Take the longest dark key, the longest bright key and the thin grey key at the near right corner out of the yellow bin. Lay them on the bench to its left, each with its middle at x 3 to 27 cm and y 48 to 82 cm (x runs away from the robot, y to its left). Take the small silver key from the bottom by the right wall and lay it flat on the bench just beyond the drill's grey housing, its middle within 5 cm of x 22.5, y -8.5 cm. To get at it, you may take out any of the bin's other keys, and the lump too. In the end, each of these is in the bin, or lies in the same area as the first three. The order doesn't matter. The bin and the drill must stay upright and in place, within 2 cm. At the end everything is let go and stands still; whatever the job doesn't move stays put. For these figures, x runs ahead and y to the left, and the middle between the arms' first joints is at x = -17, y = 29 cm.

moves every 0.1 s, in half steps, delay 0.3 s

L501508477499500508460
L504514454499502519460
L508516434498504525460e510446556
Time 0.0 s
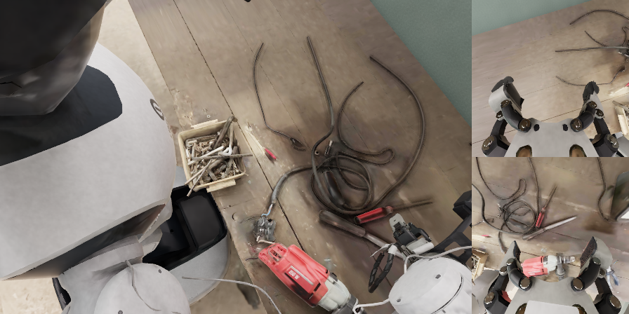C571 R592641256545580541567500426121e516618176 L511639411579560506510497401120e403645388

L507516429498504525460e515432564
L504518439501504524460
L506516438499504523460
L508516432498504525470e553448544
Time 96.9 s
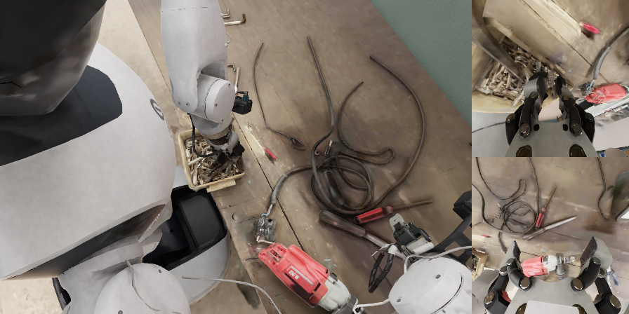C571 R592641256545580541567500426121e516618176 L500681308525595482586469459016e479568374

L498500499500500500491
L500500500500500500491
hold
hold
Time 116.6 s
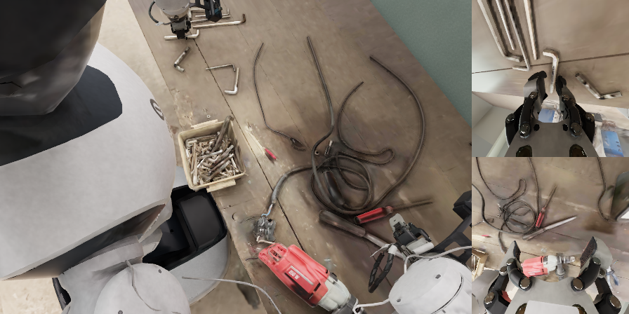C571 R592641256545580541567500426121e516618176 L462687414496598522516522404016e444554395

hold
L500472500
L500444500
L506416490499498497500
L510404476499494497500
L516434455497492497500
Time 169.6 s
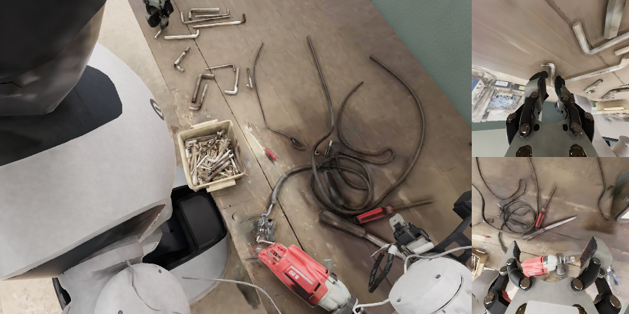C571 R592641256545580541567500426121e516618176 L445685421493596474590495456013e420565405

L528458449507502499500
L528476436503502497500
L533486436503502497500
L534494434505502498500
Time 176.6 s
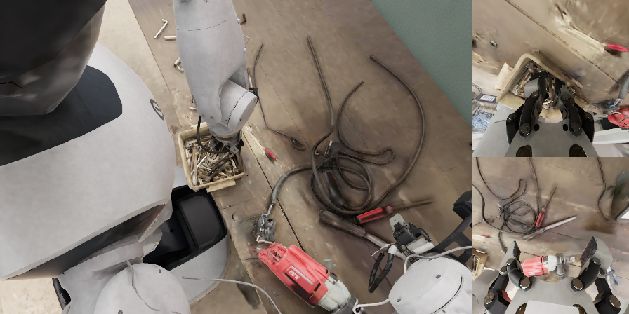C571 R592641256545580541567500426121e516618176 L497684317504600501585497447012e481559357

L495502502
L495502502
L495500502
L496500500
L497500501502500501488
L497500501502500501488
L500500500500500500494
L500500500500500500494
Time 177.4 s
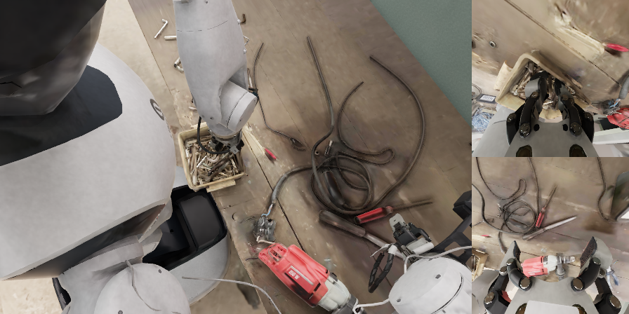C571 R592641256545580541567500426121e516618176 L496684317504600501585498447006e481559357

L500500500500500500494
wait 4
L500474500
L500448500
L506426502
L505420509
L498446536499498497494
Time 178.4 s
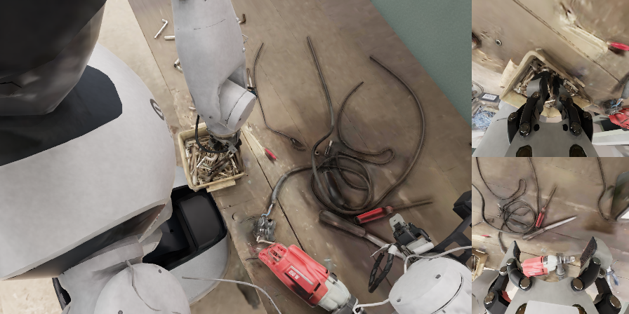C571 R592641256545580541567500426121e516618176 L495680318503600502585499447006e479556358

L492472557498496499494e458484561
L483488567499494502494e461496564
L484494565498494499494
L483496569498494499494
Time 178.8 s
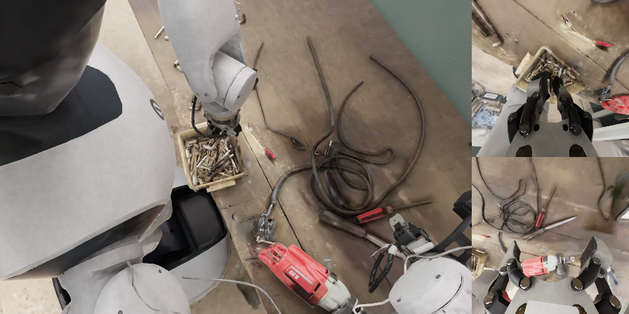C571 R592641256545580541567500426121e516618176 L494669325503600502585498448006e470549364

L481498572499492502494
L490498546
L491498544
L487498557498496499494
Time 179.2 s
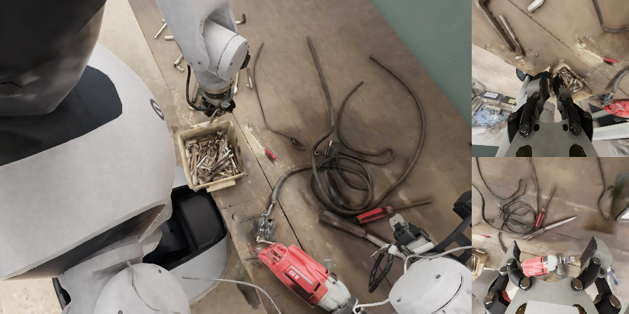C571 R592641256545580541567500426121e516618176 L491669339502600501587499451006e463548376

L484498571500492500494
L491498544e472492515
L491498544500496500494
L488498560500496500494
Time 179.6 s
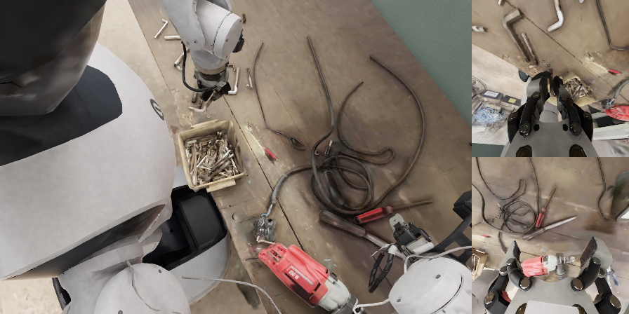C571 R592641256545580541567500426121e516618176 L488669350502600501588499453006e456548383

L484498571497492501494
L493498545498494499494
L492498546500494500494e477486499
L488498560500496500494e473484498
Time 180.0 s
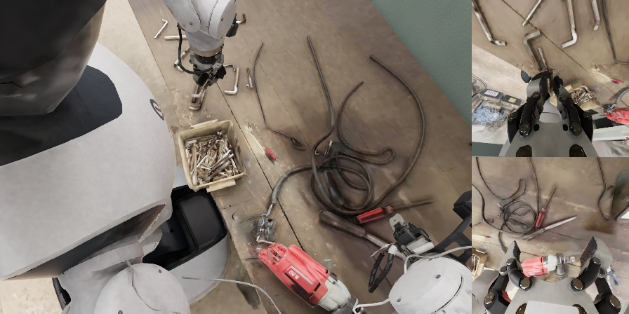C571 R592641256545580541567500426121e516618176 L485669361500600501589500455006e449548387

L486496576503494499494
L494496547501494498494
L492498546498494499494
L490498561498494499494e481490499
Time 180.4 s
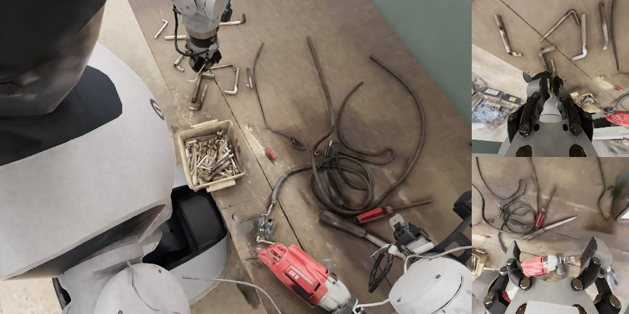C571 R592641256545580541567500426121e516618176 L482669372500600501591500458006e443547390

L487498575500492500494e481488494
L492496551
L494504547500496500494
L491512559500496500494
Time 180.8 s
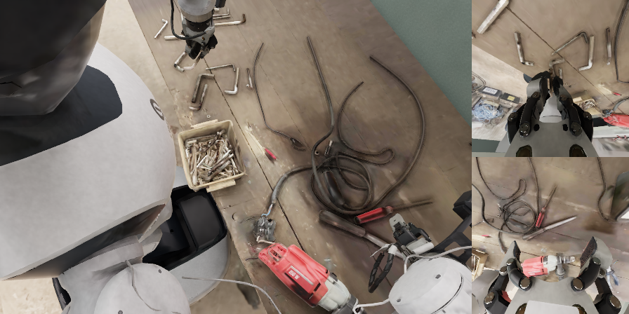C571 R592641256545580541567500426121e516618176 L479669383499600500592501461006e438547392

L486516572500492500494
L488536551
L494552534
L493554521
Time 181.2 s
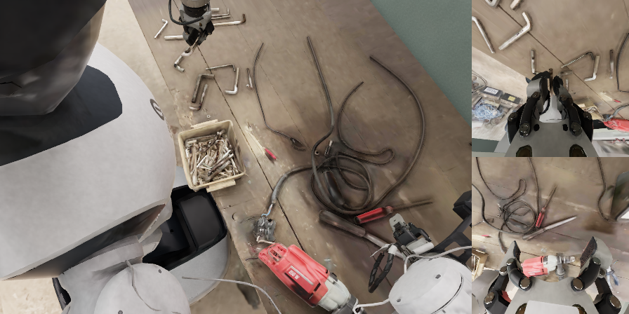C571 R592641256545580541567500426121e516618176 L477670393499600500593501463006e437549393

L498540514
L501532507
L506528502
L504524500
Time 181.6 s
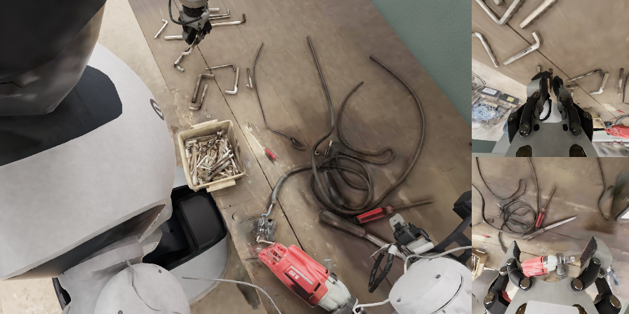C571 R592641256545580541567500426121e516618176 L475680399498600500593502465006e439554397

L504518500
L504514500
L506512500
L506512500
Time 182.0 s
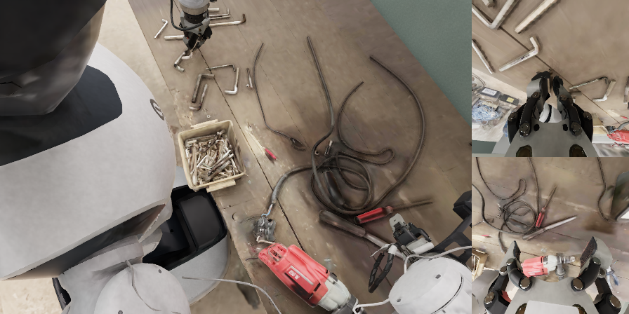C571 R592641256545580541567500426121e516618176 L475685399498600500593502464006e441558398

L506512502
L504510500
L504508500
L506504500
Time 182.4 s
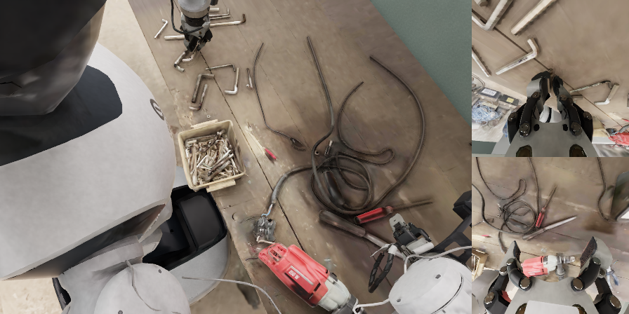C571 R592641256545580541567500426121e516618176 L475687399498600500593502464006e442559399

L506502500
L504500500
L504500500
L504500500
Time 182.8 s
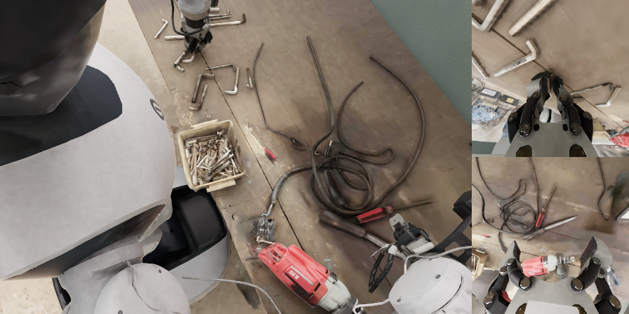C571 R592641256545580541567500426121e516618176 L475688399498600500593502464006e443560399

L504500500
hold
hold
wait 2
L500500500500498500514
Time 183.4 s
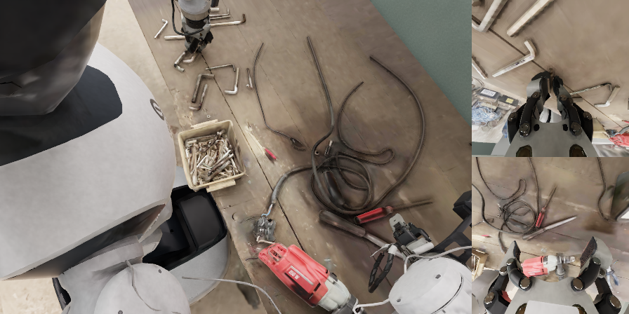C571 R592641256545580541567500426121e516618176 L476689399499600500593501464006e443560399

L500500500500498500507
hold
hold
hold
hold
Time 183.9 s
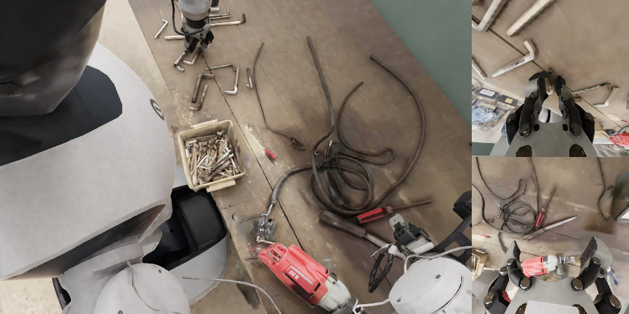C571 R592641256545580541567500426121e516618176 L476689399499600500594501465013e443560399

hold
L500470500
L500440500
L506410492501502498500
L508396481499504497500
L515426459498506495500
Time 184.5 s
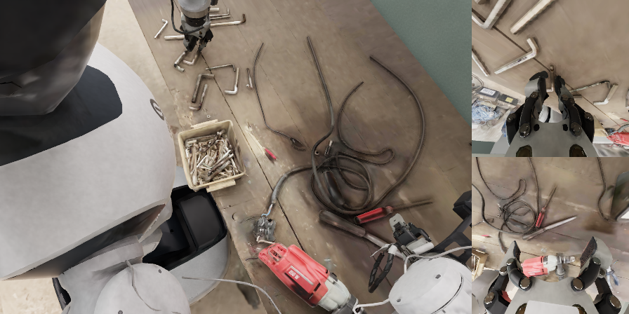C571 R592641256545580541567500426121e516618176 L475683399498600500594501465013e440556398

L520464441497508492500
L517484427494510493500
L510490454497506497500
L510496454497506497500
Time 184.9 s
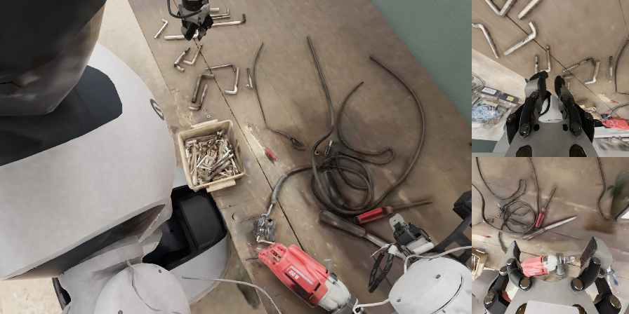C571 R592641256545580541567500426121e516618176 L478669391501600498593498462013e434548393

L515500441496508494500
L516500424494512493500
L510500448495508496500
L510502448494508498500
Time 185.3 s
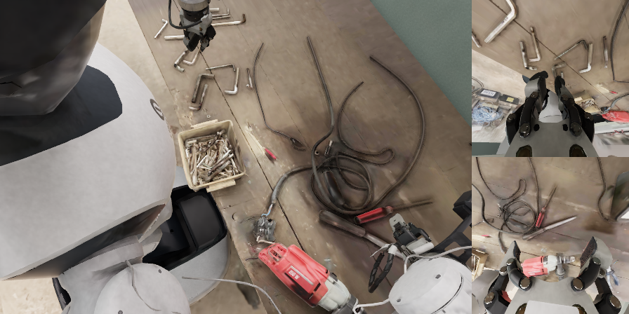C571 R592641256545580541567500426121e516618176 L480668381505600495591494458013e434547392

L514502439495508496500
L516502424494510493500
L509502447495508496500
L508502449494508498500
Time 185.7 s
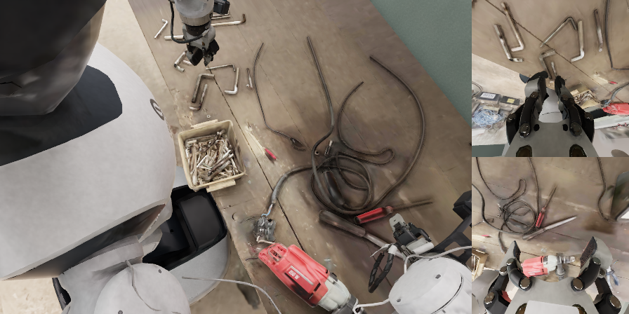C571 R592641256545580541567500426121e516618176 L483668369508599491588489454013e437547392

L514502439495508496500
L515502426494510493500
L508502449495508496500e518512503
L508502449496508498500e521514502
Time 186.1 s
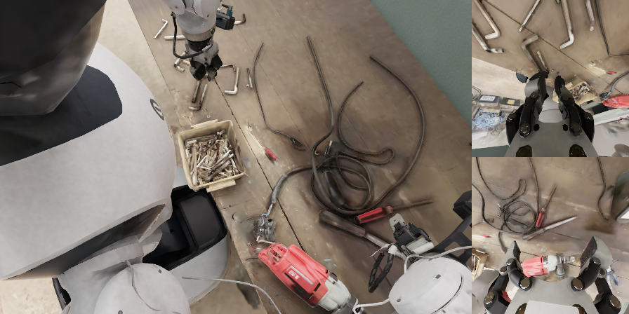C571 R592641256545580541567500426121e516618176 L486668358511599487585484450013e442548391

L513500436495508496500
L516500424494510493500
L508502449495506496500
L508502449495508496500
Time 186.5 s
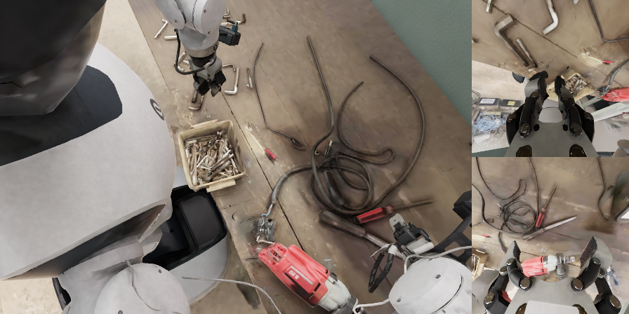C571 R592641256545580541567500426121e516618176 L488669346513598484582480446013e447550390

L513502436495508496500
L514502424493510495500
L510502450495508496500e527514492
L510510454497506497500e531520493
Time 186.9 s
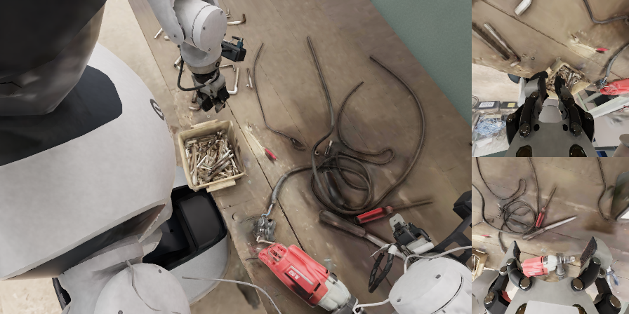C571 R592641256545580541567500426121e516618176 L491669335516597480579475444013e454551387

L512514449497506497500
L511514446495508496500
L509512456497506497500
L507518473
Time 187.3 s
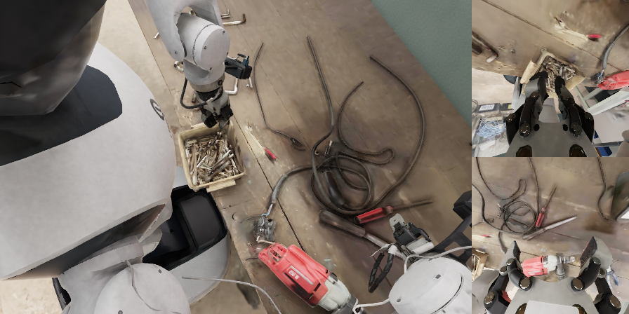C571 R592641256545580541567500426121e516618176 L493670326518596477576472441013e460554385

L504522484
L504522491
L501518492
L500514494e509518504
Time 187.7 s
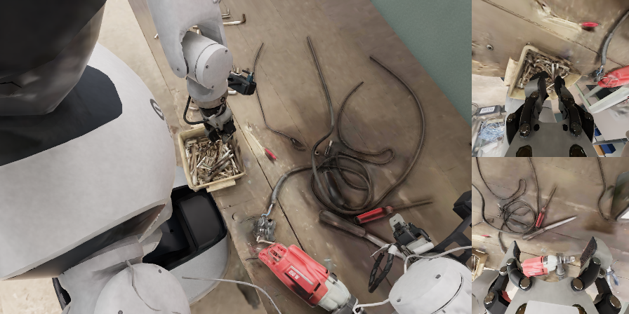C571 R592641256545580541567500426121e516618176 L495674319519595475573469439013e467557381

L502512494e507516505
L502512494
L502512496
L500512496498502499500
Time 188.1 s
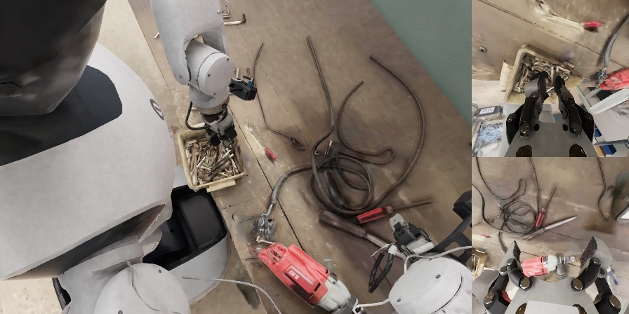C571 R592641256545580541567500426121e516618176 L495677317519595475573469439013e470560380

L502508496
L498504499
hold
hold
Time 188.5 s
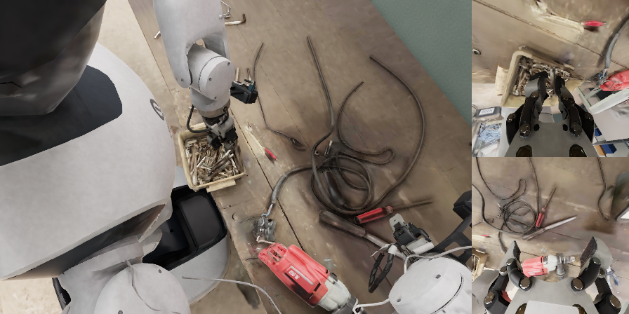C571 R592641256545580541567500426121e516618176 L496679317519595474573468439013e471562380

hold
L498506499
L501508498
L502510496
L503510497
L503512497
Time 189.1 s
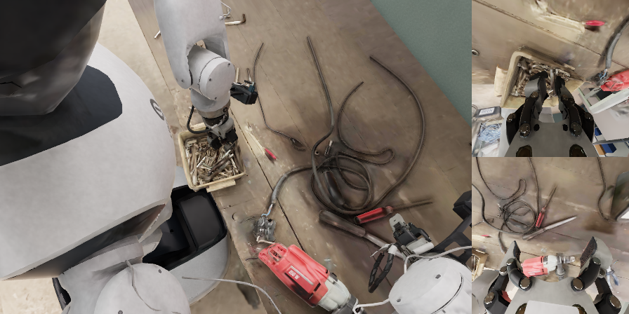C571 R592641256545580541567500426121e516618176 L496679316519595474573468439013e471563380

L503512499
L501510498
L503510499
L503512499
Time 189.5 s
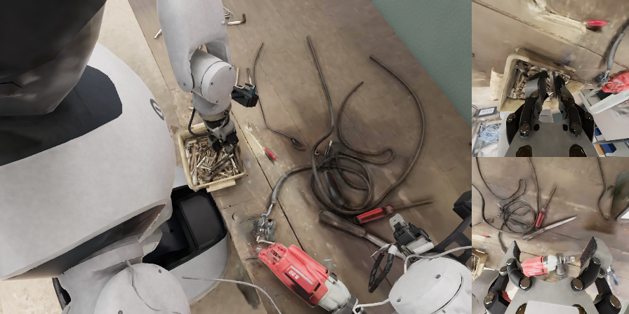C571 R592641256545580541567500426121e516618176 L496681316519595473573468439013e473565379

L502510501
L501510498
L503512499
L503510499
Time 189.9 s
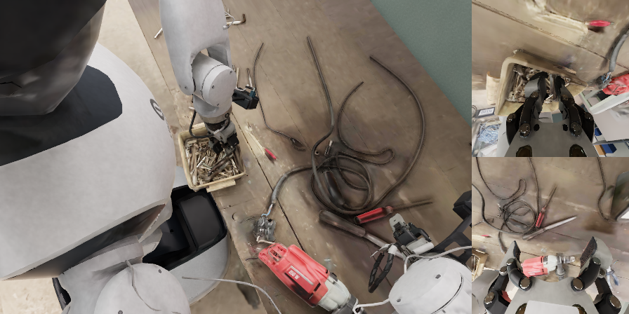C571 R592641256545580541567500426121e516618176 L497683315519595473573468439013e474566379

L502506501
hold
hold
hold
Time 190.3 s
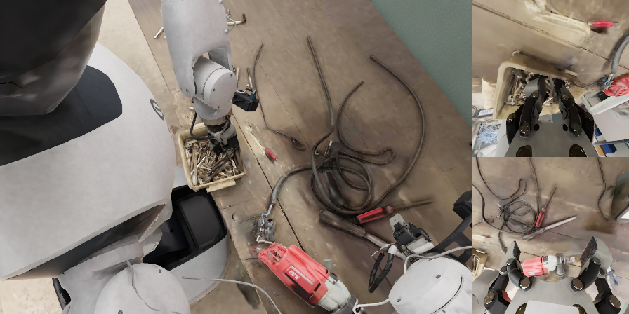C571 R592641256545580541567500426121e516618176 L497685315519595473573468439013e475567379

L500500500500500500487
L500500500500500500487
L500500500500500500493
L500500500500500500493
L500500500500500500493
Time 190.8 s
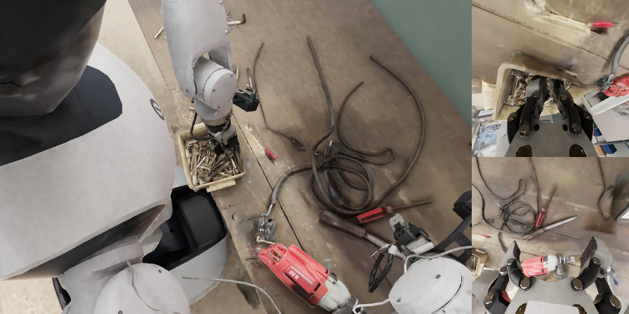C571 R592641256545580541567500426121e516618176 L497685315519595474573468439007e475567379

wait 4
L500474500
L500446500
L500424504500498500493
L499418513
L489444537502494501493e441470538
L483474558502488501493e441490549
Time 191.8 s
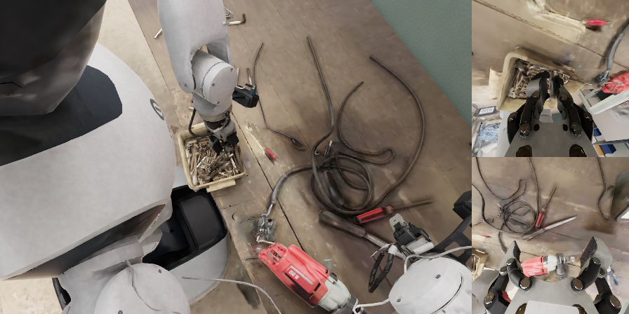C571 R592641256545580541567500426121e516618176 L496677316518595474574470439007e470562381

L475490567503486503493
L483494543503492503493
L483496541501492503493
L479498556503490503493
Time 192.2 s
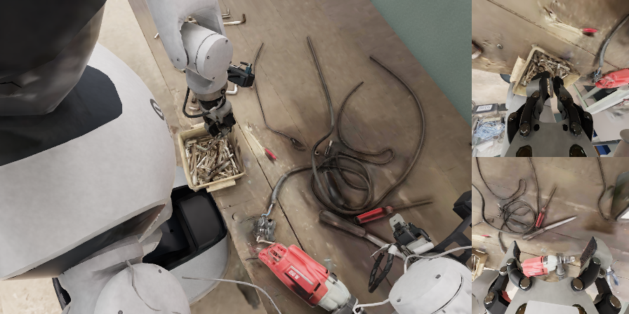C571 R592641256545580541567500426121e516618176 L493669326518596477578472444007e460557387

L473498571504486506493
L481498546501490503493e456506529
L484498545501490503493e453510530
L476500557502488505493
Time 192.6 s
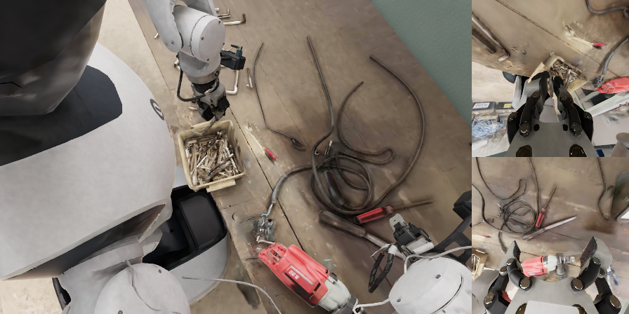C571 R592641256545580541567500426121e516618176 L490669334517596480581475447007e453556392

L475498567502486505493
L482498544501490503493
L484498545503490503493
L478498558503490503493
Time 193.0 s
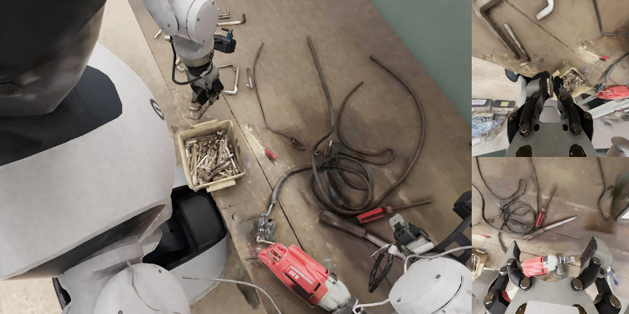C571 R592641256545580541567500426121e516618176 L485669347516597484586479454007e441557398

L476498568503486503493
L484498545501490503493
L485498546501490503493
L479498561503488503493e464486494
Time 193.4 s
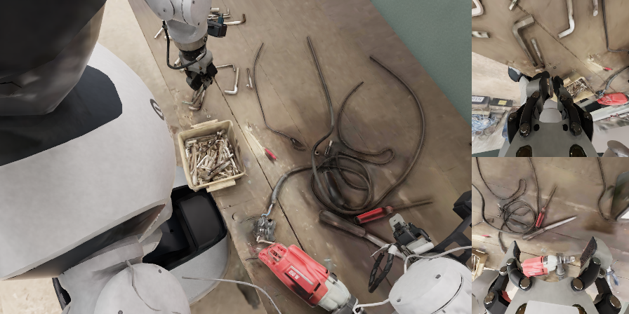C571 R592641256545580541567500426121e516618176 L482669356514598487589481459007e432558401

L476498570505486504493e463478489
L484498550503490503493
L485498548503490503493
L480498559503488503493e480478485
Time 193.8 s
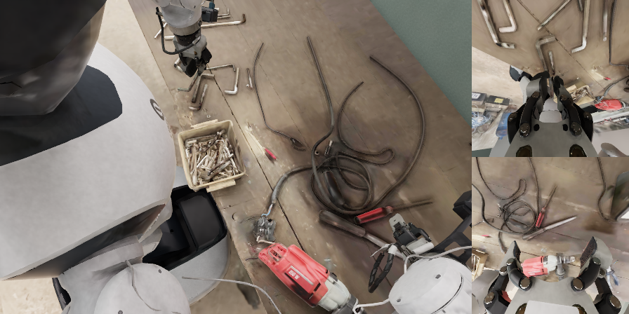C571 R592641256545580541567500426121e516618176 L477669369512599490593485466007e423557401

L476498570503486503493e484470481
L483498551503490503493
L484498550503490503493
L480498559505488504493
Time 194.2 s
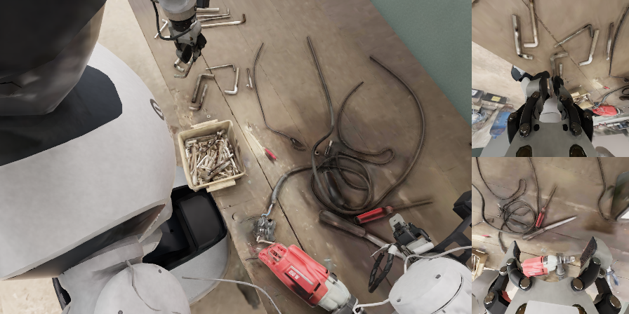C571 R592641256545580541567500426121e516618176 L473669380510599493596488473007e419554400

L476498570505486504493e499476482
L483498547501490503493e509476482
L481498553505492504493
L478500560505490504493
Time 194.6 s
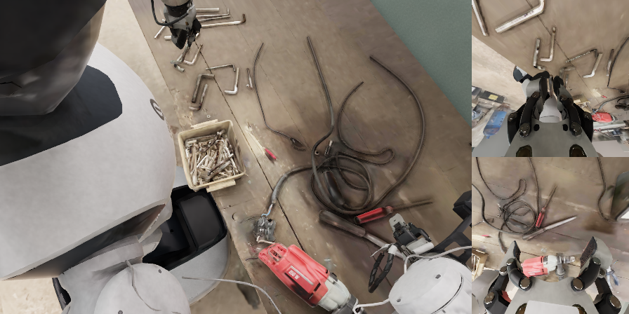C571 R592641256545580541567500426121e516618176 L470669390508600495598491480007e417552398

L476498570505486504493
L485498548501490503493
L485498548502490501493e509492493
L480500559503488503493e513492495
